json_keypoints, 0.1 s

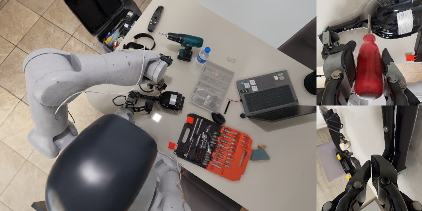R 344 191 48, 80 25 -54, -52 -15 -84, 0. L 399 75 222, 5 -9 -99, 7 -99 9, 32. Camera 199 -61 1086, 14 10 -99, 56 -83 0
{"right": {"points": [247.4, 161.1, 113.7, 349.0, 192.0, 56.8, 338.5, 189.0, 40.1]}, "left": {"points": [392.3, 86.0, 340.9, 400.6, 49.3, 224.0, 396.8, 101.4, 219.1]}}

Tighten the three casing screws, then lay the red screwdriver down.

{"right": {"points": [245.6, 159.5, 106.3, 345.9, 190.0, 47.2, 335.2, 186.7, 30.6]}, "left": {"points": [398.0, 84.2, 341.1, 401.0, 64.7, 222.3, 402.7, 84.5, 220.7]}}
